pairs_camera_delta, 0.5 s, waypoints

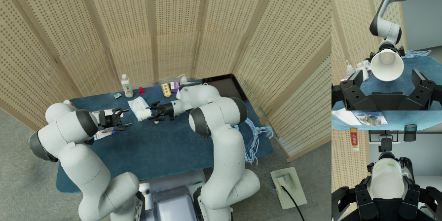R -108 18 1149, -97 21 -10, 23 82 -52, 56. L -222 41 1133, 97 -20 11, 23 91 -35, 85. Camera 1185, -1 -52 -85

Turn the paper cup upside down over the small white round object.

R: position x=+24 y=-4 z=+14 rotation rx=+4.6 ry=+16.6 rz=-10.3 grip=-1 | L: position x=-18 y=+4 z=-2 rotation rx=+0.0 ry=+0.2 rz=+0.2 grip=-1
